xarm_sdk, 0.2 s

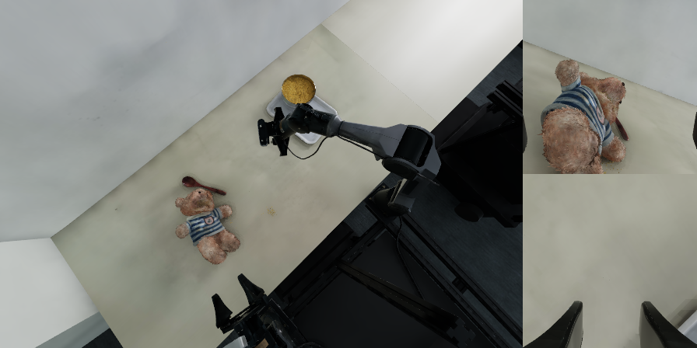R 448 -153 105, 31 10 -95, 79 -59 19, 32. L 186 273 217, 98 -11 -13, -5 -91 42, 99. Camera 259 83 826, 16 -15 -98, -69 -73 0
right.set_servo_cartesian([448.5, -153.5, 104.5, 168.5, -14.9, 56.1])
right.set_gripper_position(277)
left.set_servo_cartesian([185.9, 273.0, 217.0, 107.6, -63.8, 67.7])
left.set_gripper_position(850)

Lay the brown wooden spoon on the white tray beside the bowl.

right.set_servo_cartesian([447.3, -117.6, 112.2, 169.1, -19.3, 52.2])
right.set_gripper_position(284)
